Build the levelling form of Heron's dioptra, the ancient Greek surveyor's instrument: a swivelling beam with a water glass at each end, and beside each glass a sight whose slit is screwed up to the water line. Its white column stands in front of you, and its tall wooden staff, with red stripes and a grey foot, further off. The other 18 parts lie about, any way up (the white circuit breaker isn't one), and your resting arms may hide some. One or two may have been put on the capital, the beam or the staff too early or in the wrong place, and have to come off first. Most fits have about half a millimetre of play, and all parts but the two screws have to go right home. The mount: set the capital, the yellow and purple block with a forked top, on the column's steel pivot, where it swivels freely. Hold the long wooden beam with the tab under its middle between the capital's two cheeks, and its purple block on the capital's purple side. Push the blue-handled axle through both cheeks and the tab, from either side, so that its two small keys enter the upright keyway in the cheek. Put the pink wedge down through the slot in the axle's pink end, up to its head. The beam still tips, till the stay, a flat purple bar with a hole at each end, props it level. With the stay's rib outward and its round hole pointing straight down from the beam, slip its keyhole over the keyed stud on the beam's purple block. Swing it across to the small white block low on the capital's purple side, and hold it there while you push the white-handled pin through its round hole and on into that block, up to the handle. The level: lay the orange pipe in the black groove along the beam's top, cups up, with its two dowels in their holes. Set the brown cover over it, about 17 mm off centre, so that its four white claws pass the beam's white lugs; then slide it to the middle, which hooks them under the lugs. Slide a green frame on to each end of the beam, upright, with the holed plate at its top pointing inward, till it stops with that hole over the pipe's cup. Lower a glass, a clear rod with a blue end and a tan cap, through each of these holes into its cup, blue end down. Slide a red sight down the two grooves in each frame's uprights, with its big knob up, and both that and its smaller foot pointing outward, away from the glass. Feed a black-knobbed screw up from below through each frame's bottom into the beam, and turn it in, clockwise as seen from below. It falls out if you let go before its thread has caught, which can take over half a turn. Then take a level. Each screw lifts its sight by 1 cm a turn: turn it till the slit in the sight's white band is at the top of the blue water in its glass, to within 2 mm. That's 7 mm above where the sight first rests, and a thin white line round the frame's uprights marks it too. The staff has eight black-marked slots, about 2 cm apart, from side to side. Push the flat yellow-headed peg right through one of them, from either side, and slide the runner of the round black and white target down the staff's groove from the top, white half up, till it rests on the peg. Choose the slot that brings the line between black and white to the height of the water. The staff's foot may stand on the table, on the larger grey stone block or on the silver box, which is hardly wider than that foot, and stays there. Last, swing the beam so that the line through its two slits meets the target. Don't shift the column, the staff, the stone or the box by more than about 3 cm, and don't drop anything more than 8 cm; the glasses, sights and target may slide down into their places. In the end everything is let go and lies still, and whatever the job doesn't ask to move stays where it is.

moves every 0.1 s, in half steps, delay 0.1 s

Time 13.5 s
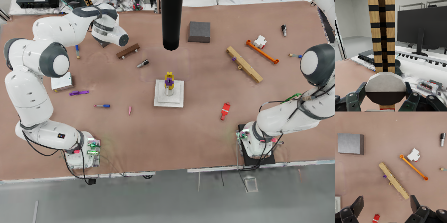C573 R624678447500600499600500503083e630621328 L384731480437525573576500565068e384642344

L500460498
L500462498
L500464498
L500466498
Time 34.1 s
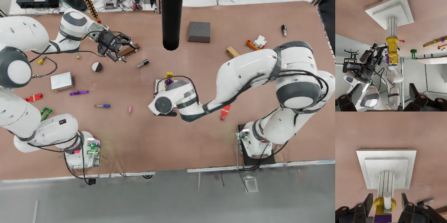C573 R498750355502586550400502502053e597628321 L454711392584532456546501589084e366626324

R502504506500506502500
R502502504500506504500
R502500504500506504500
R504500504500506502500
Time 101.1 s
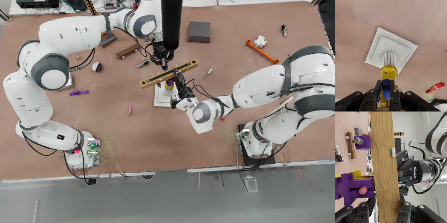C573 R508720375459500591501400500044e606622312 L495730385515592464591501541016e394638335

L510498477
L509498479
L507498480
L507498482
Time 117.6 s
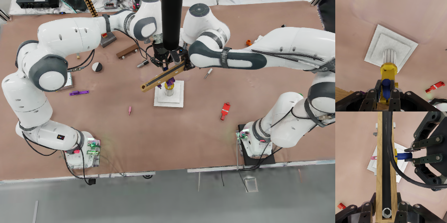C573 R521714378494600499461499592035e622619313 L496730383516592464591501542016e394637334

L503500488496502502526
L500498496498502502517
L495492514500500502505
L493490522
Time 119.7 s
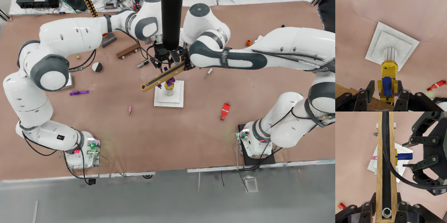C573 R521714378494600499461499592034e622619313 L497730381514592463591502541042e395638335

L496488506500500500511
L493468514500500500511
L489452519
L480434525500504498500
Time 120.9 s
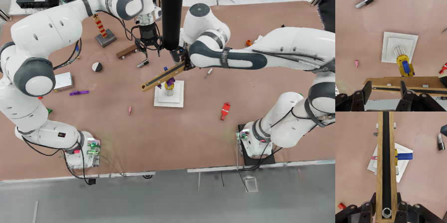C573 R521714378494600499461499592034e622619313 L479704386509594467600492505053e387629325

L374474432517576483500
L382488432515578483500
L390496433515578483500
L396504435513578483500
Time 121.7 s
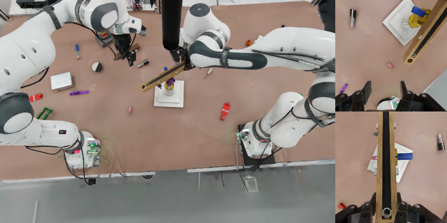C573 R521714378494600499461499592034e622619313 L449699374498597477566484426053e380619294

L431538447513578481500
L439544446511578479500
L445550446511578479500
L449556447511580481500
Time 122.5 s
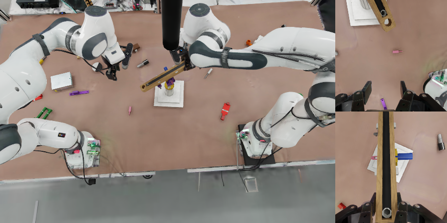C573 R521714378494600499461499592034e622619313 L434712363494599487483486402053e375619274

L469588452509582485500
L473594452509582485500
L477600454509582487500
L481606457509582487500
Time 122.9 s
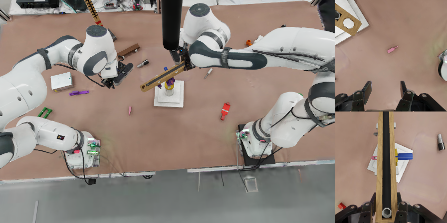C573 R521714378494600499461499592034e622619313 L432726357494599491443489419053e371619270

L485610457509582489500
L491620459509582489500
L498628462507580490500
L510642467505578490500
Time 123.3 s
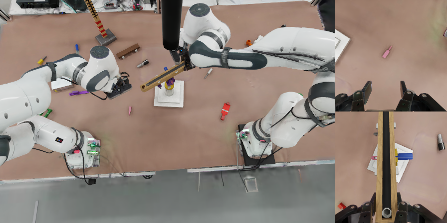C573 R521714378494600499461499592034e622619313 L432742351496600497413495451053e369619271

L518654469503576492500
L524652473502568494500
L526646476500560496500
L519614481498544498500
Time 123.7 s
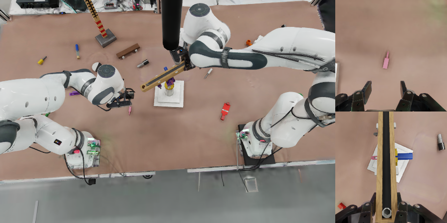C573 R521714378494600499461499592034e622619313 L436762347499600501401499488053e375618283

L513584485498532498500
L507546492500518498500
L502518500502510498500
L498500506
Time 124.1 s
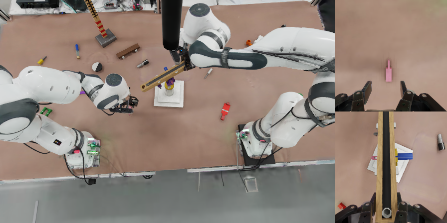C573 R521714378494600499461499592034e622619313 L439776344499600499400499505053e383619298

L494494506
L490496505
L488496503
L488496503
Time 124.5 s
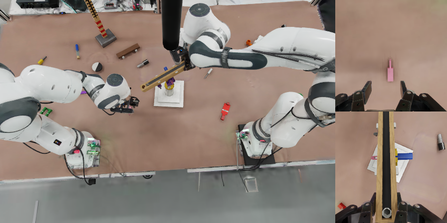C573 R521714378494600499461499592034e622619313 L440776344499600499400499506053e384620299

L488496503
L486498501
L486496501
L490496501
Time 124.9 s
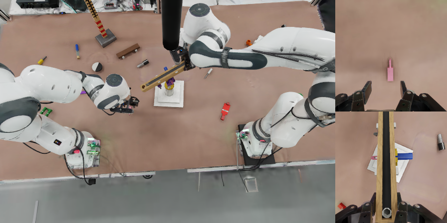C573 R521714378494600499461499592034e622619313 L439776344500600500400500507053e384620299

L494494502
L498494502
L500496500
hold
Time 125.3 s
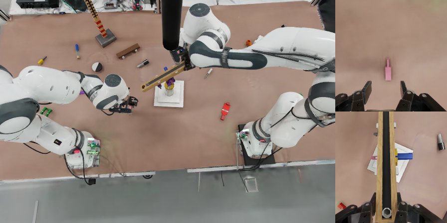C573 R521714378494600499461499592034e622619313 L438775344500600501400500506053e383619298

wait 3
L500506498
L500510498
L500522498
L500534500
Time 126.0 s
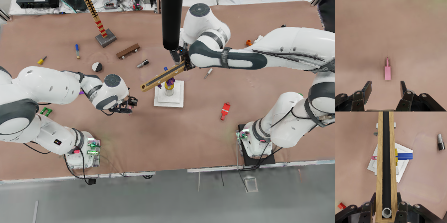C573 R521714378494600499461499592034e622619313 L438775344500600501400500507053e383619298

L502546500
L504556498
L506560498494494498500
L508562499494494498500
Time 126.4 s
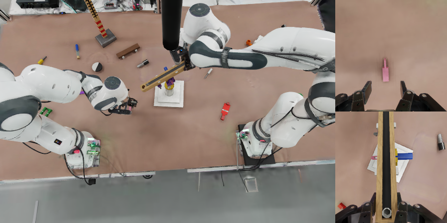C573 R521714378494600499461499592034e622619313 L437778344499600503400499509053e384620301

L508558501494494498500
L510554501496494500500
L514548501496496500500
L518542501496496500500
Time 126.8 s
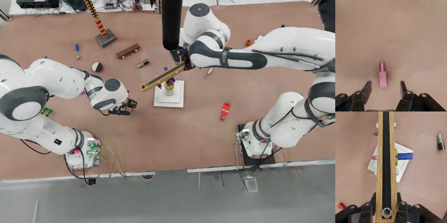C573 R521714378494600499461499592034e622619313 L435784344500600502400500508053e387622308

L520534501
L520530501
L518524503
L516522503
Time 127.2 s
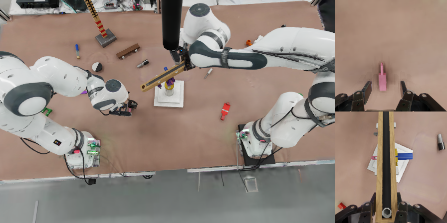C573 R521714378494600499461499592034e622619313 L436786344500600501400500508053e388623311

L516520503
L516520503
L514520501
L510518499
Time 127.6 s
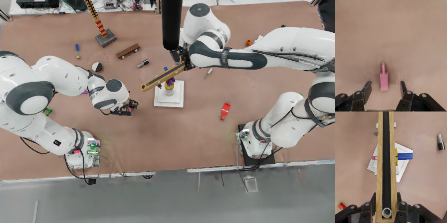C573 R521714378494600499461499592034e622619313 L437787344500600501400500507053e389624312

L506512498
L502504500
hold
L496494502
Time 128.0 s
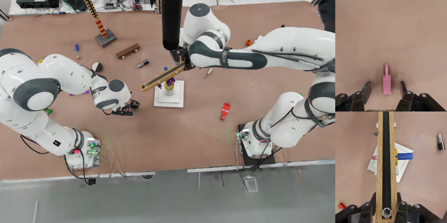C573 R521714378494600499461499592034e622619313 L438790344500600500400500506053e392626315

L496494502
L496494500
L496494500
L496494500
L496494500
L496494500
L496494500
L496494500502500500460
L496494500502500500460
L496496498500500500460
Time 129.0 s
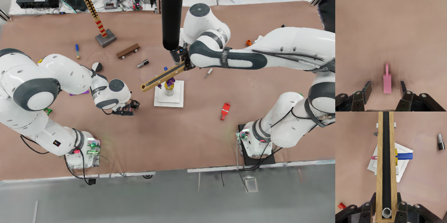C573 R521714378494600499461499592034e622619313 L438790345500600500400500506045e391626315

L496496496500500500463
L496498496500500500479
L498500496500500500487
L500500498500500500487
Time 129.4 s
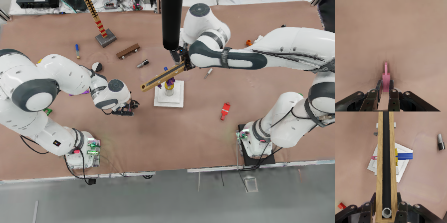C573 R521714378494600499461499592034e622619313 L438789344500600501400500506013e391625314

L500500498500500500487
L502500500
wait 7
R500502498500502502490
R502502498498504504490
R504506494497508508490
R508510493495514514490
R513514489495518520490
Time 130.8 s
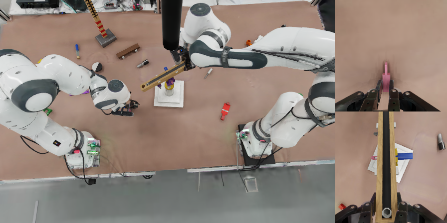C573 R521715378493600498462500592034e623619313 L438789344500600501400500507013e391625314

R515518485494524524490
R515520481494526524490
R515520479494528526490
R513520479494528526490
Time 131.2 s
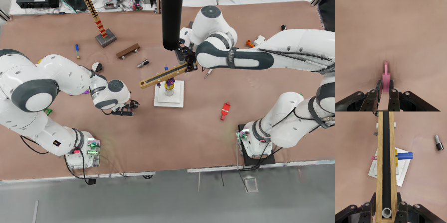C573 R523717377484599496470499595034e628618312 L437789344500600501400500507013e391625314

R513520479494530526490
R512520477496530526490
R510520477496530526490
R510518477496528524490
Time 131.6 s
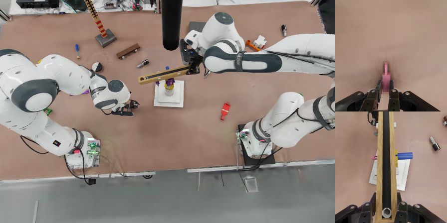C573 R525720374472596496481499598034e634618310 L437789344500600501400500507013e391625314

R507518478496526524490
R505514482497522518490
R503510484499518514490
R501506488499514508490
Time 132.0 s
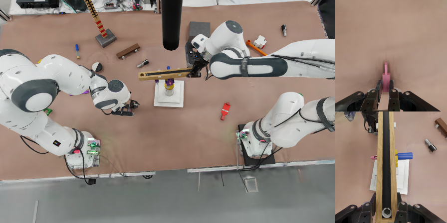C573 R526722372462592498491499600034e639618308 L437789344500600501400500507013e391625314

R501504490500510506490
R501502492498508504490
R500502494498508504490
R500502494498508504490
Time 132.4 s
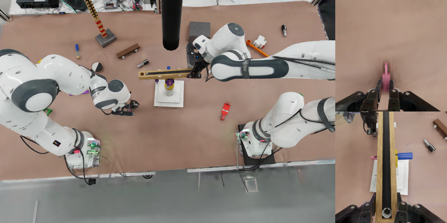C573 R526723372460592498492499600034e641618307 L438789344500600501400500507013e391625314

R500502494498508504490
R500500494500506504490
R500500496
hold
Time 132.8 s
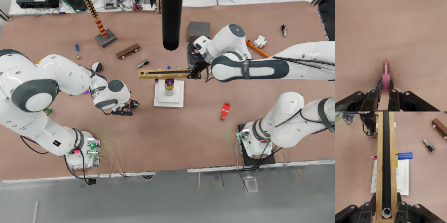C573 R526723371459591499495499600034e641618307 L438789344500600501400500507013e391625314

hold
hold
hold
hold
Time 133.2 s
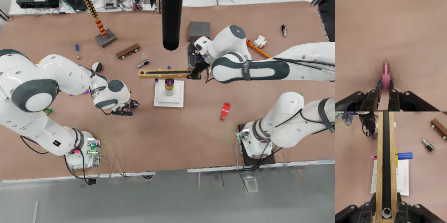C573 R526723371459591499496499600034e642618307 L438789344500600501400500506013e391625314

L500494500
L500488500
L504470494500502504490
L509454491500506506490
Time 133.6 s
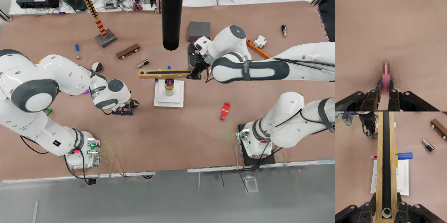C573 R526723371459591499496499600034e641618307 L438788344500600500400500505013e391625313

L519436481501512518490
L530422476504516526490
L546404467512518537490
L565392458519518543490
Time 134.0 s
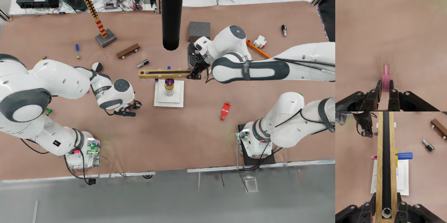C573 R526723371459591499496499600034e641618307 L442781341492600501401492509013e389622306

L577376457533518546490
L581364463543518545490
L582358479554516538490
L581354491560514530490
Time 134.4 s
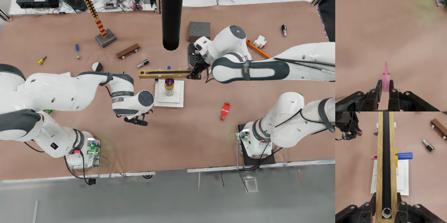C573 R526723371459591499496499600034e641618307 L453762332470594516406467514013e388620295

L582354507567512520490
L583356515571510515490
L589364526576510507490
L596374532578510501490
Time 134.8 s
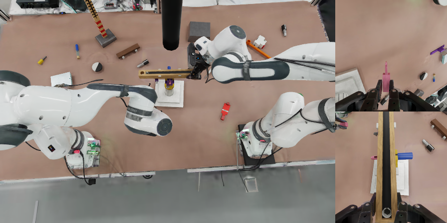C573 R526723371459591499496499600034e641618307 L464738329462578549411454505013e389620290

L603392543577512493490
L607408553577512487490
L608430569574512479490
L607444579574514473490
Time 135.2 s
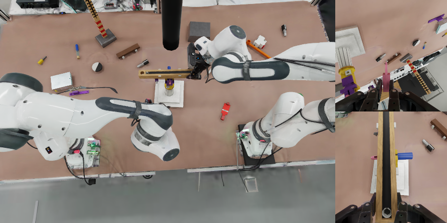C573 R526723371459591499496499600034e641618307 L476717334470552580409459492013e395622290

L606464595570516468490
L605478607568518464490
L599502617560518466490
L593520618552518467490
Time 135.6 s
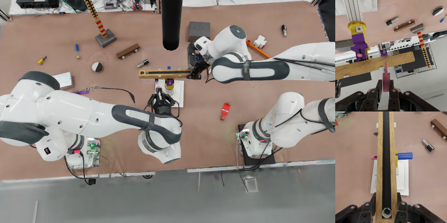C573 R526723371459591499496499600034e641618307 L489707347484521596403481488013e404626294

L576540599540514474490
L563550580531510480490
L549548551519508487490
L538540531512506493490
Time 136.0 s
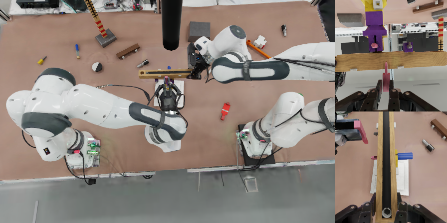C573 R526723371459591499496499600034e641618307 L498710361492502600400497492013e413631300

L531526516506504496490
L525514512506504498490
L523510512
L519512513
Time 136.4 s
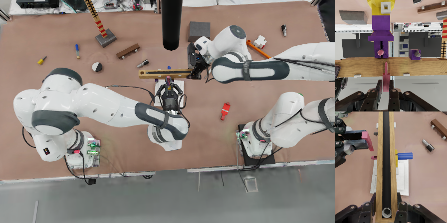C573 R526723371459591499496499600034e641618307 L500713362493500600400500493013e416634302

L517514513
L517516515
L513516513
L509516509
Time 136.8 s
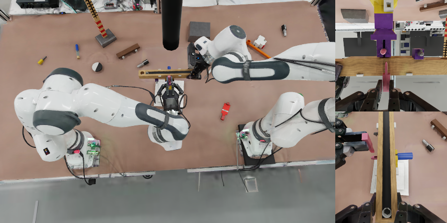C573 R526723371459591499496499600034e641618307 L501713363494498600400500494013e417635302

L506510506
L504504502
hold
L498494502
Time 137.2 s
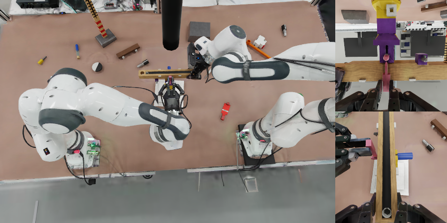C573 R526723371459591499496499600034e641618307 L502715364494498600400500494013e419637303

L498494500
L496496500
L496496500
L496496500
L496496498
L498496498
L498496498
L498496498
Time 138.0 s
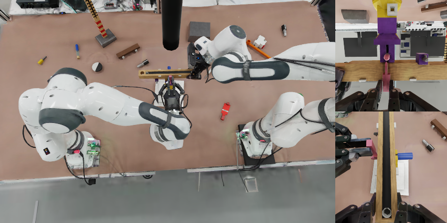C573 R526723371459591499496499600034e641618307 L502715364494498600400500494013e419637303

L496496500
L496496500
L496498500
hold
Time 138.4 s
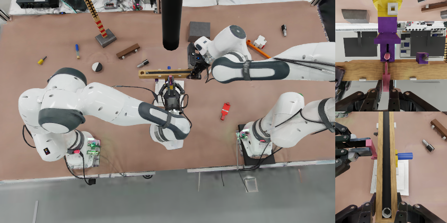C573 R526723371459591499496499600034e641618307 L502714364494498600400501494013e419636303

hold
hold
hold
hold
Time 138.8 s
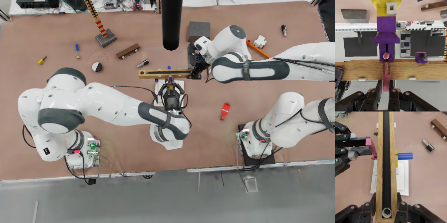C573 R526723371459591499496499600034e641618307 L502714364494498600400500494013e418636303

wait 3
L502504500498502502490
L502506500
L502506502
L500504502
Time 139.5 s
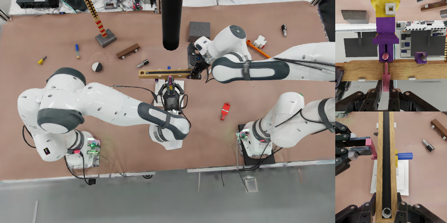C573 R526723371459591499496499600034e641618307 L502715364495498600400499495013e418636303

hold
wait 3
L502502500498502500490
L502504500
hold
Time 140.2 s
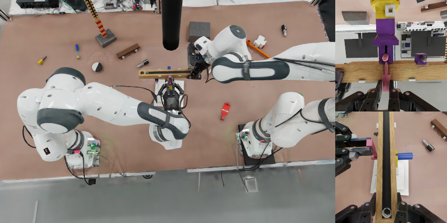C573 R526723371459591499496499600034e641618307 L502715364495499600400499495013e418636303

hold
hold
hold
L502500500
L504500500
L504500500
L504500502
L502500502
hold
L502502502
L502504502
L502504502
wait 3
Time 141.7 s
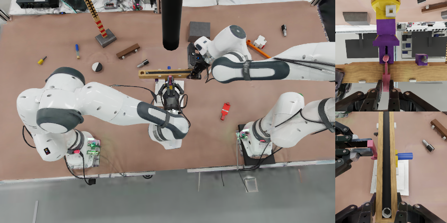C573 R526723371459591499496499600034e641618307 L502715364496499600400499496013e418636303

hold
hold
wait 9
L502502500
L502504500
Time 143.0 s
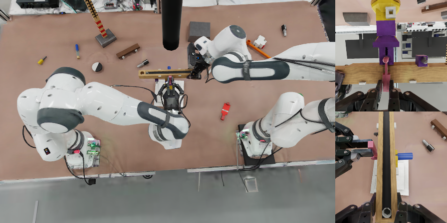C573 R526723371459591499496499600034e641618307 L502716364496499600400499496013e418636304

L502506500
L502508500
L502508500500498498490
L502508500
L502504500
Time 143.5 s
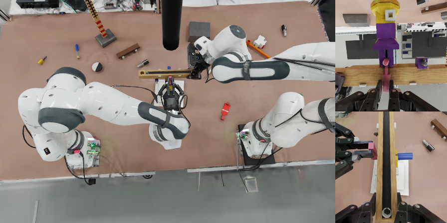C573 R526723371459591499496499600034e641618307 L502717364496500600400498496013e419636304

hold
hold
hold
hold
hold
